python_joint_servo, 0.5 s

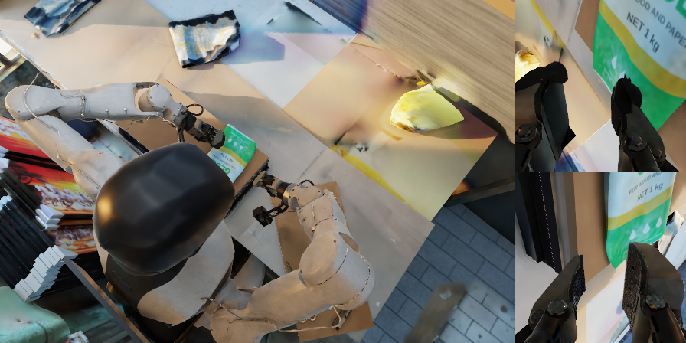R joints 55 -79 -75 -115 -77 28 -30, 317 -9 182, -13 76 -63, -6 63 77, 27. L joints 6 4 2 -129 113 -20 33, 314 186 206, 25 -75 -61, -34 52 -78, 27. Camera 125 -174 1198, 20 19 -96, 68 -73 0
right.servo_j([0.965, -1.387, -1.318, -2.002, -1.339, 0.493, -0.531])
right.gripper.move(0.027)
left.servo_j([0.112, 0.076, 0.034, -2.256, 1.974, -0.352, 0.584])
left.gripper.move(0.027)

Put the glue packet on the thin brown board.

right.servo_j([0.836, -1.426, -1.190, -1.869, -1.341, 0.463, -0.525])
right.gripper.move(0.026)
left.servo_j([0.149, 0.139, 0.072, -2.155, 2.147, -0.105, 0.777])
left.gripper.move(0.026)
